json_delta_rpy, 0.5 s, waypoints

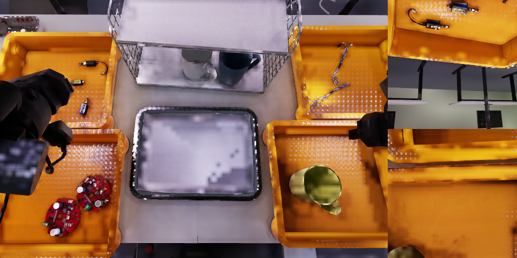R 256 -365 153, 12 4 -99, -4 -100 -4, 45. L 344 315 216, 72 28 -64, -35 94 1, 36. Camera 134 9 602, 28 0 -96, 1 -100 0

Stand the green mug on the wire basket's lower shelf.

{"right": {"position": {"x": -67.5, "y": 17.2, "z": -26.3}, "rotation": {"roll": 15.3, "pitch": 21.8, "yaw": -18.0}}, "left": {"rotation": {"roll": -0.1, "pitch": 0.0, "yaw": 0.1}, "grip": 0.81}}
